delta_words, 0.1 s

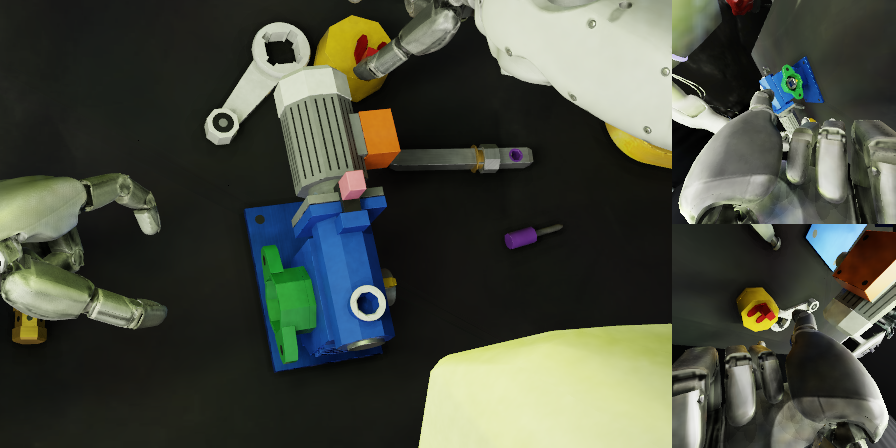R 236 815 443, -20 96 -19, 1 -20 -98, 71, tips -57 -57 201, -54 -139 201, -22 -77 100, -1 -79 92, 17 -86 81. L 38 751 191, 73 64 -24, -7 42 90, 69, tips -56 59 199, -55 141 200, -21 76 100, 0 78 94, 19 84 83. Camera 900, 23 93 30, 97 -24 0

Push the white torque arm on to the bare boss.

R left 25 down 17 away 8 tipaway 8 ccw 10 tipright 7 open 3t500500500i500500500 L right 0 open 3t500500500i500500500m500500500
